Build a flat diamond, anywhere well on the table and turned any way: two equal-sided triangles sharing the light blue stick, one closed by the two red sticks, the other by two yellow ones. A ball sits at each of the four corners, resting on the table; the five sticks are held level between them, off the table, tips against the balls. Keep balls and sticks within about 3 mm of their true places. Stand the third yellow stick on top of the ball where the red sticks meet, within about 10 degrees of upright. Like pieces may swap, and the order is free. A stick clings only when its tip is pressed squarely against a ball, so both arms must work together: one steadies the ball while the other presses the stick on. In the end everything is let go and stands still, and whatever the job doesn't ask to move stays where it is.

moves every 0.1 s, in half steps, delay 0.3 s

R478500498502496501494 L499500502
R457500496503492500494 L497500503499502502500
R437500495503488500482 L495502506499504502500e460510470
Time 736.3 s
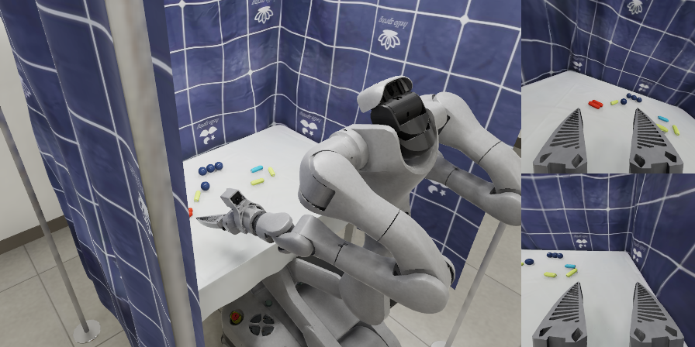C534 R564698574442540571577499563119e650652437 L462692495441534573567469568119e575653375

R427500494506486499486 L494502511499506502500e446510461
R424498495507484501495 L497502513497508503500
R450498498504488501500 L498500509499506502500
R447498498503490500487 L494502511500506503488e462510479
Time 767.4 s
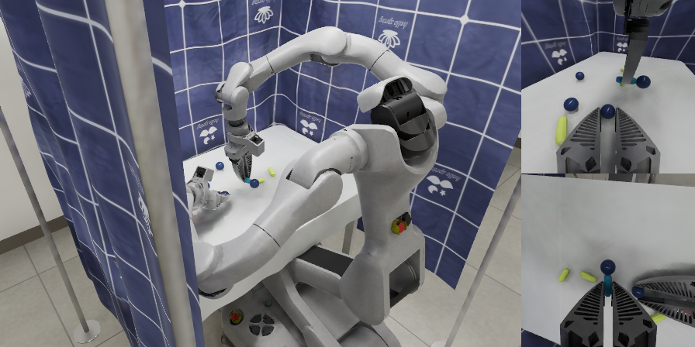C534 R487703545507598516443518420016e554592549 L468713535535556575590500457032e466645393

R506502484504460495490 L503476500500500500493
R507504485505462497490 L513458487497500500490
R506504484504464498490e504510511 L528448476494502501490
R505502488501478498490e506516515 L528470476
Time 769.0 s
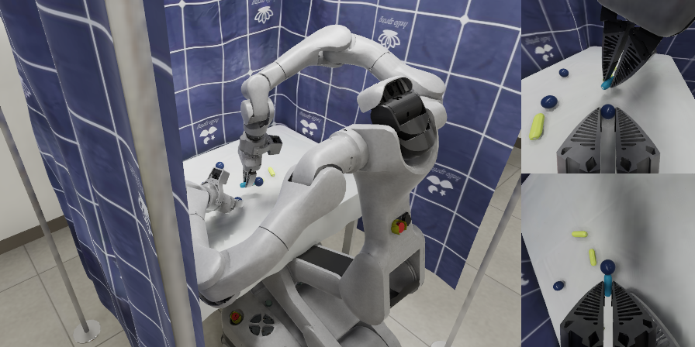C534 R488704538486595527536530412016e557596554 L480713526536561570589500454032e470642385

R512526489498480499490
R508522496498486499490
R509522492497490497490e506486502
R508518491498492499490e504470495
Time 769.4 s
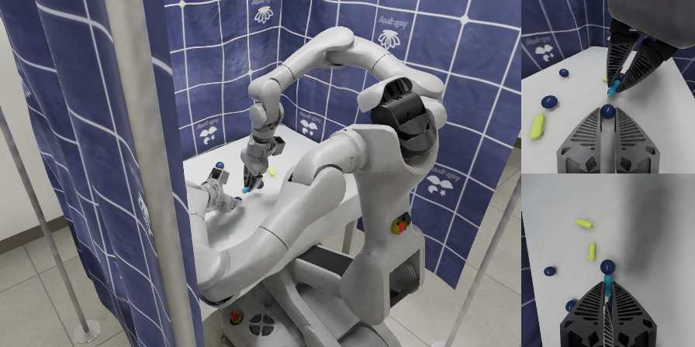C534 R490707536481595524555530422016e559598557 L480713526536561570589501454032e470642385

R497508495
R498510496
R501514498
R501514498e498482493
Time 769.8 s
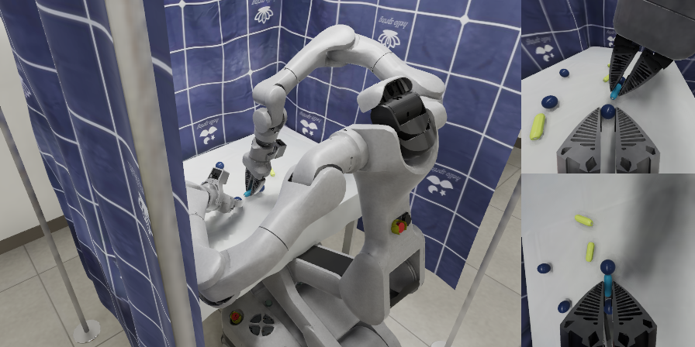C534 R491711535480596522560530426016e560596558 L480713526536561571589501454032e470642385

R501514496e498478490
R497502495
R501502496
R503504497
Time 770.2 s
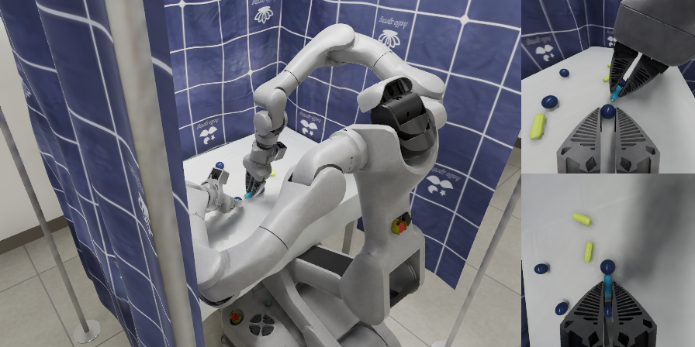C534 R491713536480595522560530426016e560595557 L480713526536561571589501454032e470642385

R503504497
R503504497
hold
hold
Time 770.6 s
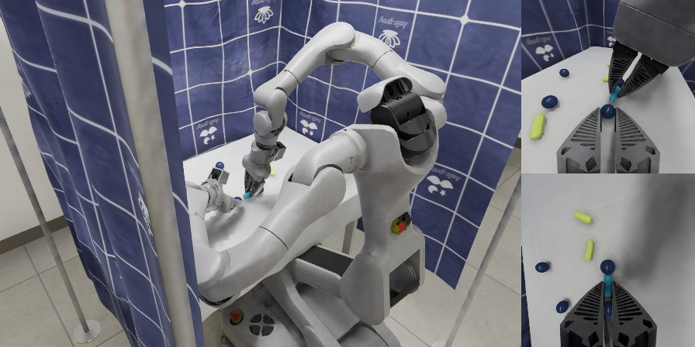C534 R490713535480595522560530426016e560594556 L480713526536561571589501454032e470642385

hold
R499500494
R496498489
R495498493
R491496495
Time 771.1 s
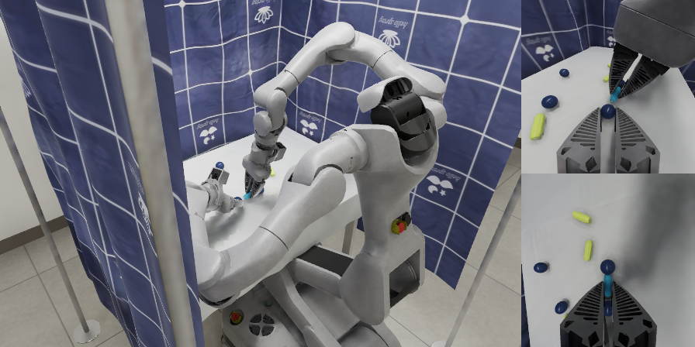C534 R491713535481596522560529425016e560594556 L480713526536561571589501454032e470642385

R487496494e495484488
R485496493e491484485
R491498495
R493498496
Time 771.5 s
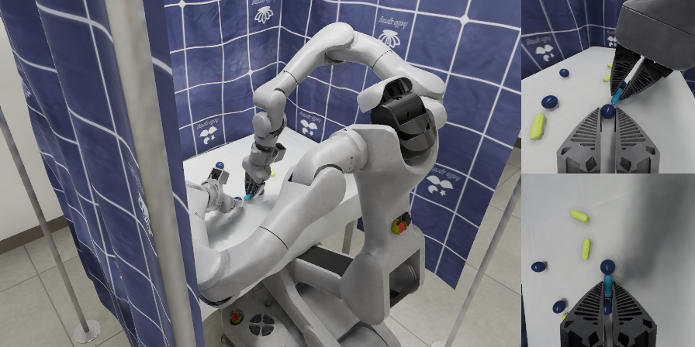C534 R490713533481596521560529425016e559593555 L480713526536561571589501454032e470642385

R493500496
R495500496
R497500497
hold
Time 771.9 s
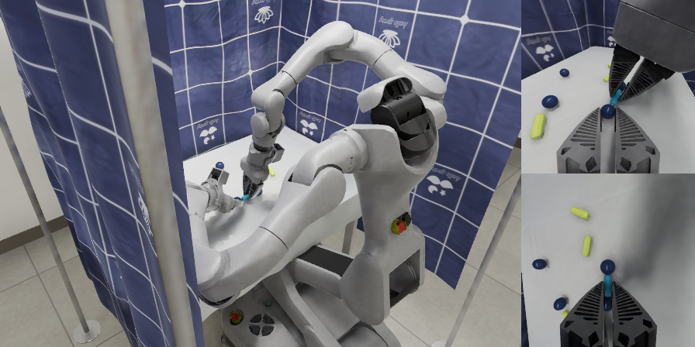C534 R489713533480596522560529425016e557592553 L479713526536561571589501454032e470642385

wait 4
R498500499500500500516 L500500500498500499517
R498500499500500500516 L500500500498500499517
R500500497500500500513 L498500499498500499512
hold
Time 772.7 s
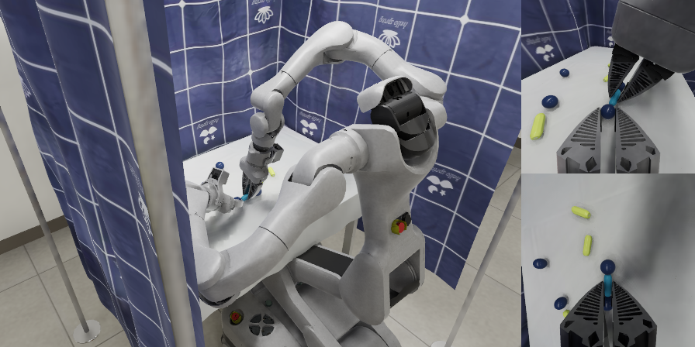C534 R488713533480596522560530425018e557592553 L480713526536561571589501454035e470642385

hold
hold
hold
R501494498 L493484484
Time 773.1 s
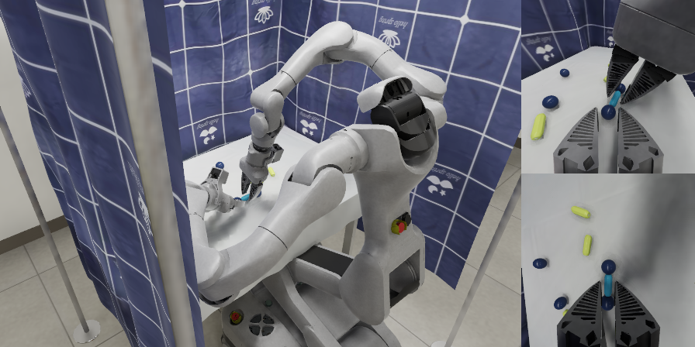C534 R488713532480596522560529425030e557592553 L479713526536561570589500454046e470642385

R503486497 L484470469
R507468495 L478464492
R510452498 L477458522498498499500
R512460517498502499500 L464466553
R514474537495506496500 L467484569500496503500
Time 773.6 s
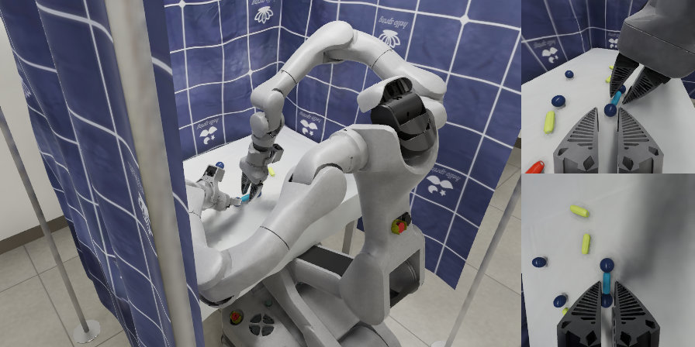C534 R489710530480596521560528425030e558590553 L477708523537561570589499454046e470640385

R516480544497508495500e524474509 L461480579501496506500e465524564
R510484532498506496500e514470499 L466474560503498505500e479524545
R505490538497506497500 L472474562506498505500
R509498549495508496500 L474490566502496504500
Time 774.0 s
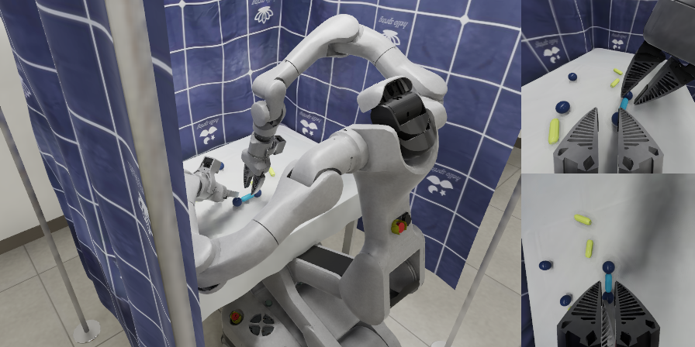C534 R492705534484597518558524422030e561587555 L473707533536563569590497456046e464640394

R514502558495510493500 L466484579502496504500
R515504541495508493500 L470480558
R517504540495508493500e513490506 L475480559503496503500
R520506548494508492500e515488507 L475492565
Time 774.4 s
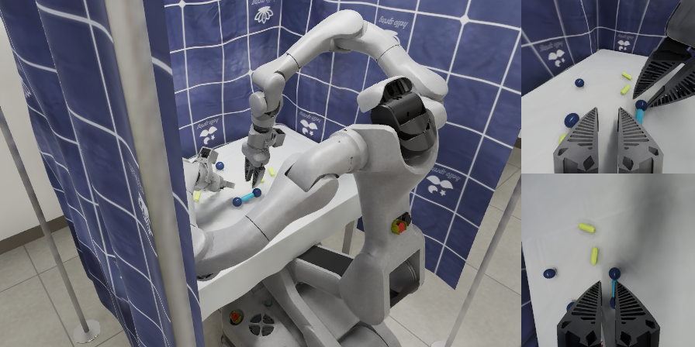C534 R492704541486598516555521419030e564585557 L469706545534563569590499457046e460644404

R510498554495508496500 L472488575
R507498539497506497500 L477484556503498503500
R506500531497506497500 L478484555503496503500
R510502529495506496500 L479494557
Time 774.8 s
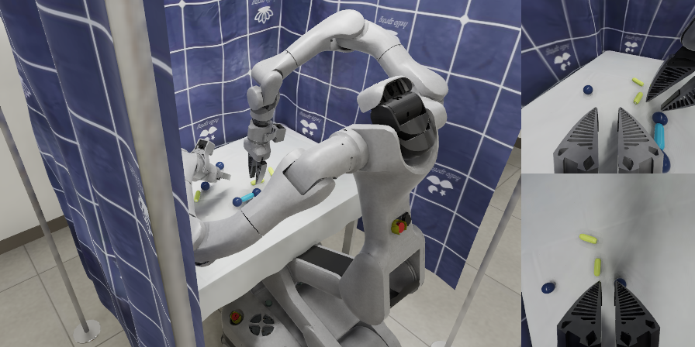C534 R495705549492599512552514416030e566585559 L465705557533563570591499458046e457647416

R511504527495506496500e504492501 L479492557500496503500
R509504523498504496500e503490497 L482490547
R500496518 L485492540
R501496514 L489494522
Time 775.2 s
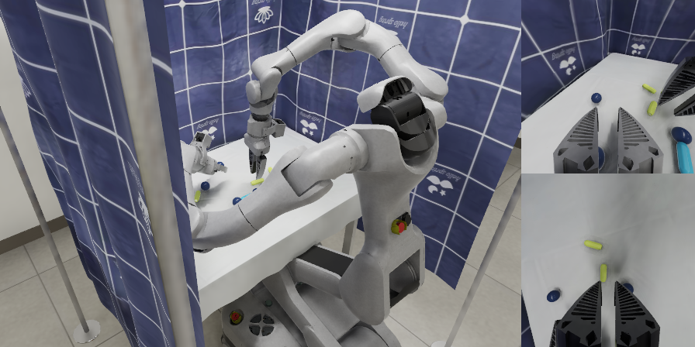C534 R497706554494599508549510413030e568585560 L461705567531564571592499460046e455647425

R503498513500502500500 L492492519
R504498514 L492496519
R503498515 L493496521
R503500513498502499500 L493496518
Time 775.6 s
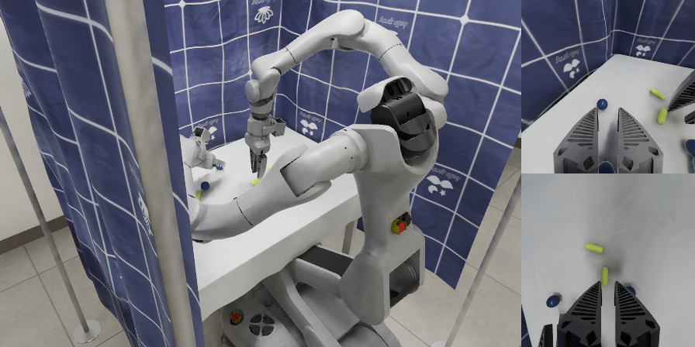C534 R497705555495600508548509413030e568584560 L460704572530564571592499461046e455647431

R504500511 L493496515
R504500511e499490494 L494496513500498503500
R505502509e499490494 L494498513
R499496507 L493500512
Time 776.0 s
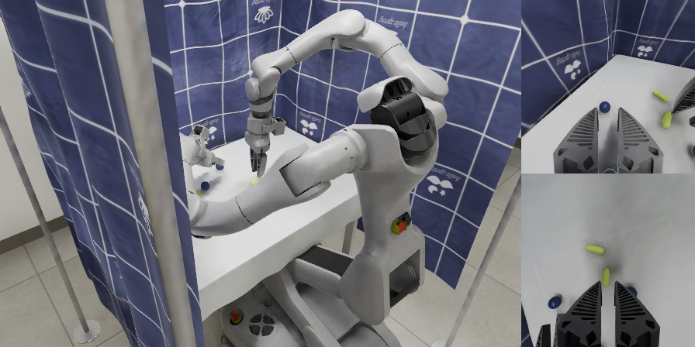C534 R497705557495600507548509412030e568584560 L459704575530564571592499461046e455646434

R502496507 L492500509
R504498508 L495498506
R504498508 L496498505
R503498505 L497498503
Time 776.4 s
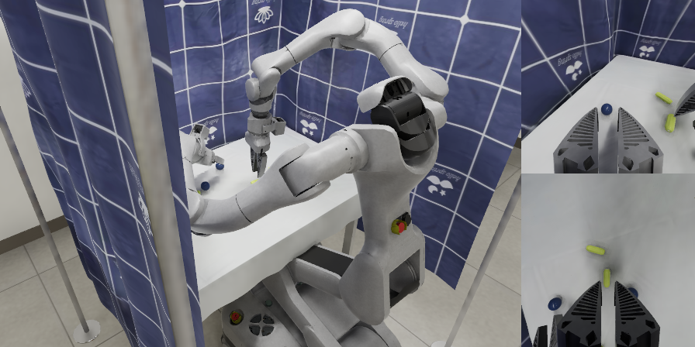C534 R497705557495600507548508412030e569583560 L458704577529564571592500462046e455646436

R502498504
hold
hold
hold
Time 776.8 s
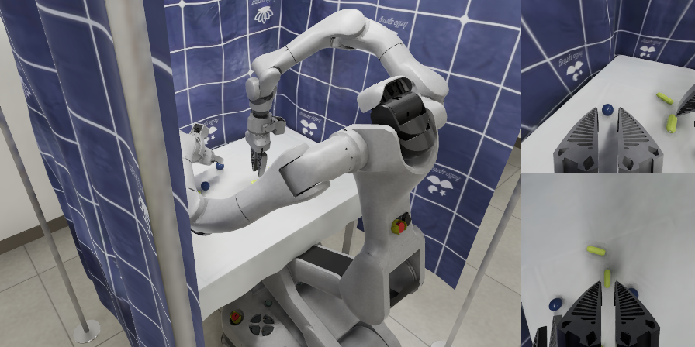C534 R498705558495600507547509412030e569583560 L458704577529564571593500462046e455646436

hold
R499516502 L502516507
R497534503 L505534512
R499548504 L508548519
R499554502500502497500 L511552525
R500542500 L511538522
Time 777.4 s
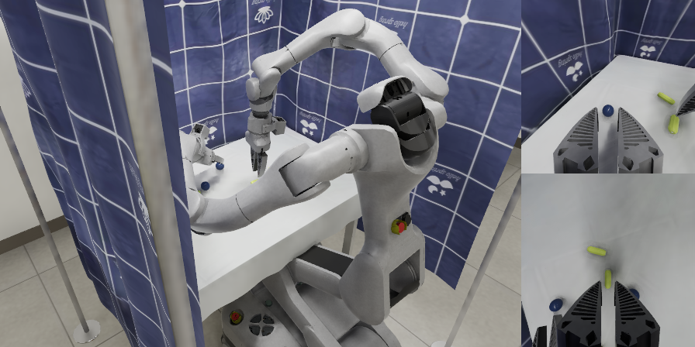C534 R497707559495600507547509412030e568585560 L458706579529564571592501462046e455647438

R501532498 L509522518
R501518498500500500480 L504510508498500499478
R500510497500500500480 L500504503498500499478
R500506497500500500492 L497500500500500500491
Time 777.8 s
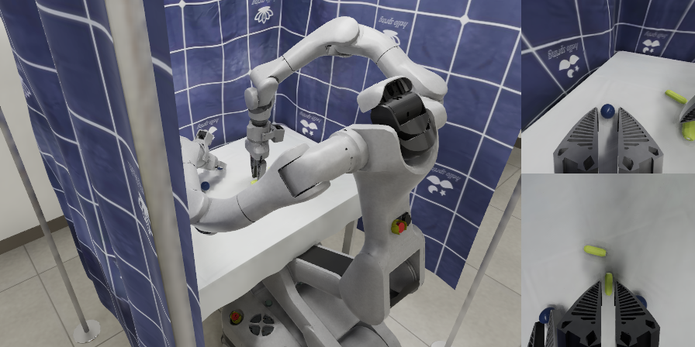C534 R497715559496600507547508412030e566589560 L460714583529564571592501462046e457650441

R501504496500500500494 L498502499500500500492
R501504496500500500494 L498502499500500500492
R501504496500500500494 L498502499500498500492
R501504496
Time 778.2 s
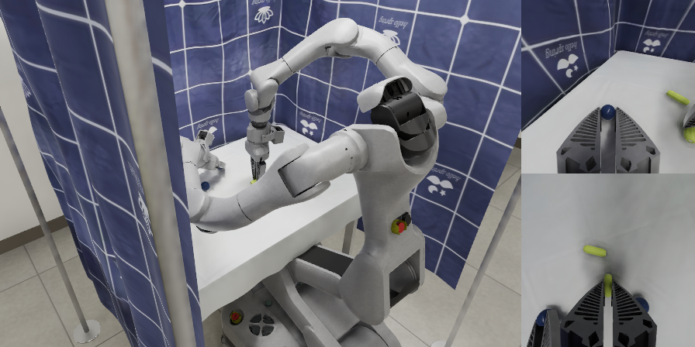C534 R497715559496600508547509412016e566590560 L461714584530564571592500461032e457650443

R501504496
R501498496 L498488499
R501490496 L498474499
R499470494 L508450484500504500490
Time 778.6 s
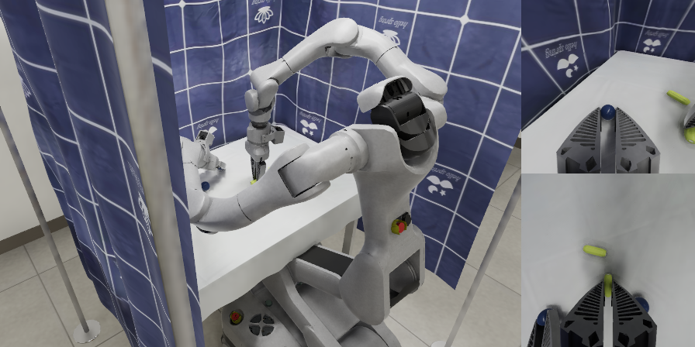C534 R497715559496600508547509412016e566589560 L461714584529564571592501462032e457650442

R498452496 L517430467501506498490
R491454492505496504490 L521450450501508498490
R484464492511494506490 L528484435500510500490
R482470488511494506490 L531504427497510500490
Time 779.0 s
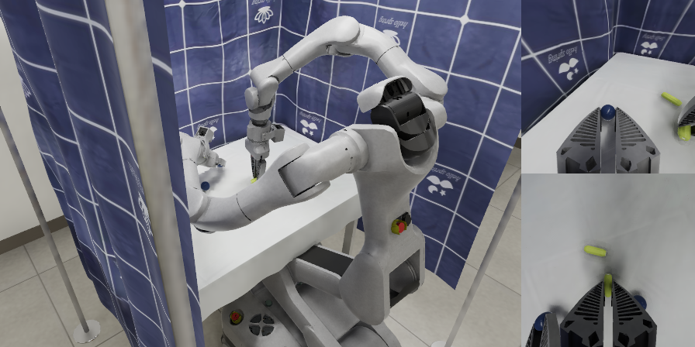C534 R497711559496600508547509412016e567587560 L461705581530564571592501460032e456648439

R489480491507494504490 L523504449498508499490
R489486491507494504490 L522502451498508499490
R483488489511494506490 L528498440501510498490
R481488485511494506490 L532500433500510500490e509502442
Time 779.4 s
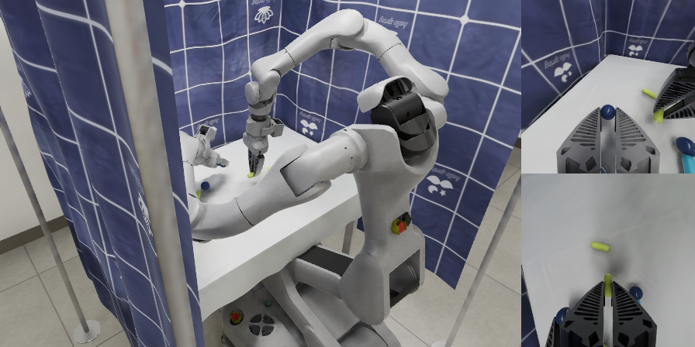C534 R494705557492599513550516415016e567583558 L466703569535564568589501454032e455646428

R489492488507494504490 L526506449498508499490
R490494490507494504490 L523508457498506499490
R488494490507496504490 L517502460500506500490
R487494487506496502490 L522502461498506499490
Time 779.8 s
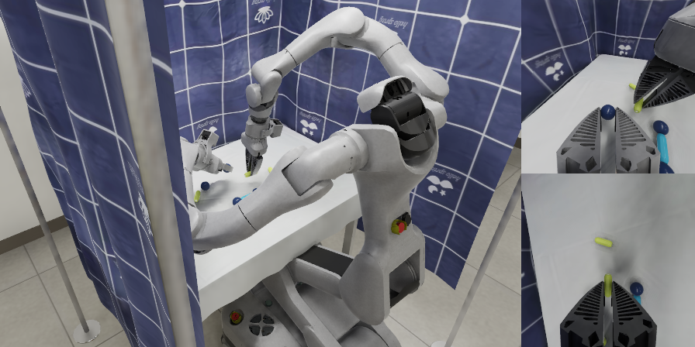C534 R491704556487597519553523418016e566581556 L471702558539564566586500449032e456645420

R490494490 L520502470498506499490
R494494492503498503490 L518500476
R494494495 L514498480
R495496493502498501490 L510500488
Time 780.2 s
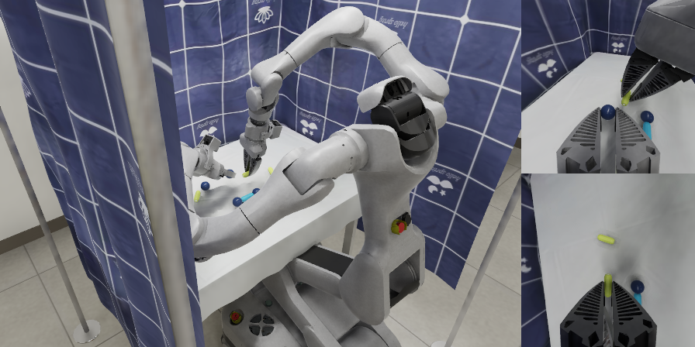C534 R489703555485596523554527420016e565580555 L473702551541565564584500446032e457645414

R494496495 L510500490501502498490
R494496495502498501490 L510496490
R494496495 L509498489501504498490
R492496494503498503490 L510498490
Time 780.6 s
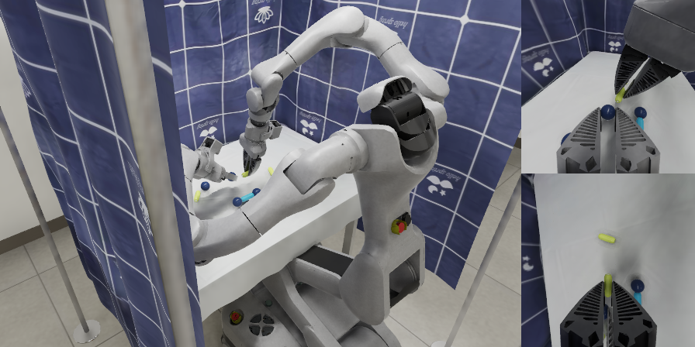C534 R489703554485596524555528421016e564580554 L474702548542564564584500445032e457644411

R492496494 L508498491
R498498493 L508498491
R497498495 L507498495
R497498495 L507498498
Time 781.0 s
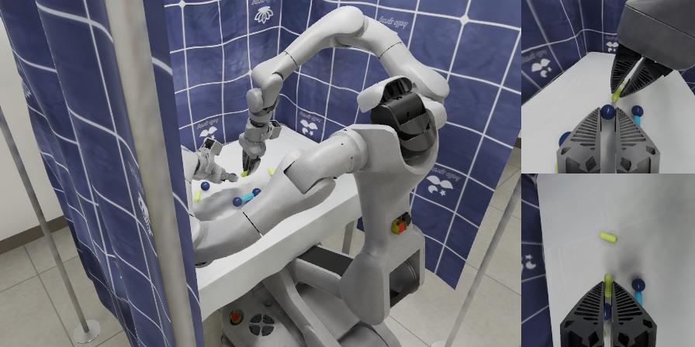C534 R488702554483595525555530422016e564580554 L475702546543564564583500444032e457643410

R498498496 L506496502
R497498497 L506498502
L504498501
L504496501
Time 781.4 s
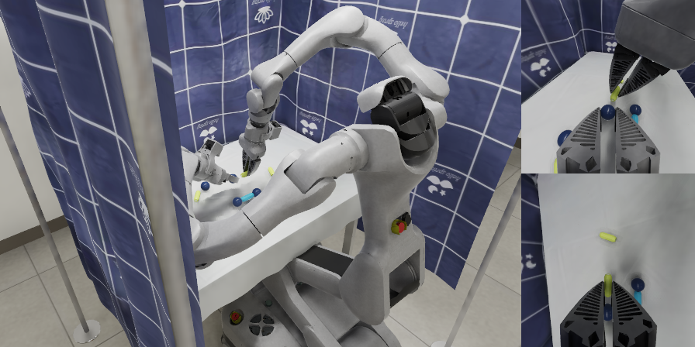C534 R488702554483595525555530422016e564580554 L476702545543564563583500444032e458643409

L504498501
hold
hold
hold
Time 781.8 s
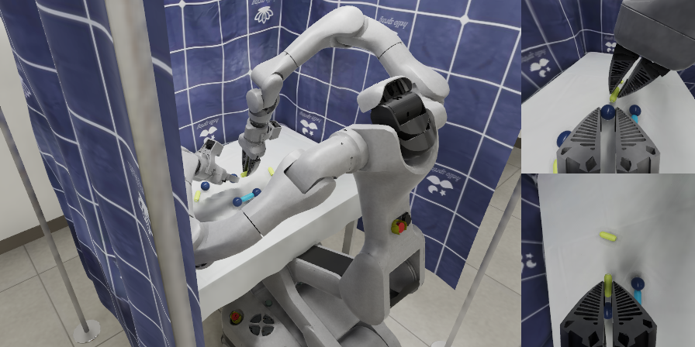C534 R488702553483595525555530422016e564580553 L476702545543564564583500444032e458643409

R497498495
R492496491
R495498496
R497500497
R497502495
R496502492
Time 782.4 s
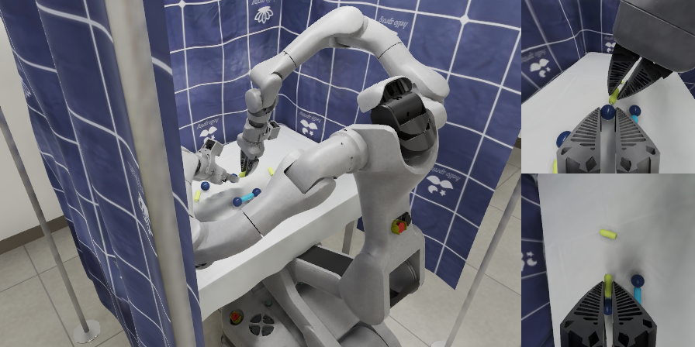C534 R486701552482595525555531422016e563580553 L476702545543564564583500444032e458643409

R498504493
R499504492
R498504490
R502506491
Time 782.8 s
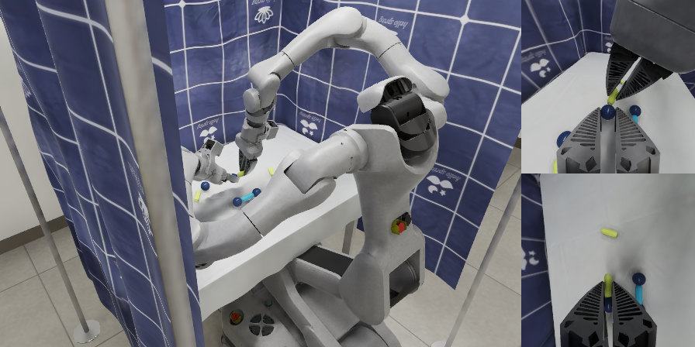C534 R485701552482595526555531422016e562580552 L476702545543564564583500444032e458643409

R504506493
R504506493
R504506493
R504506493
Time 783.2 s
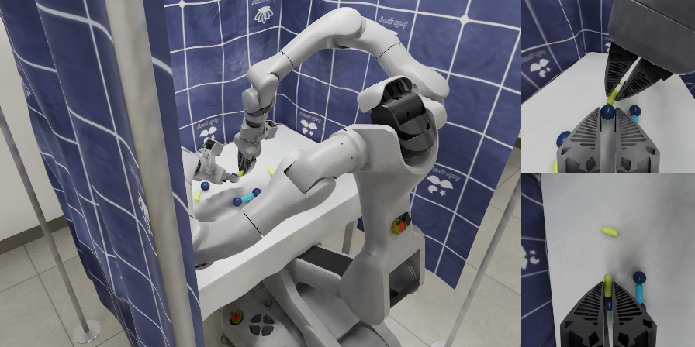C534 R484701552483595526555531422016e561580551 L476702545543564564583500444032e458643409

R502506494
R501504496
R501502496
hold
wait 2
